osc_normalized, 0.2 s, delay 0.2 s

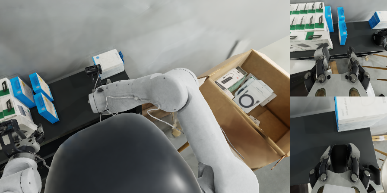R 605 -78 278, 72 -13 -68, -17 -99 0, 50. L 469 239 410, 88 -9 -47, -11 -99 0, 55. Camera 77 -36 1081, 41 -22 -88, -48 -88 0

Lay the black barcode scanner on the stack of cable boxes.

[0.089, -0.028, 0.218, 0.001, 0.001, 0.042, 0.83, 0.000, 0.000, 0.000, 0.000, 0.000, 0.000, 0.06]
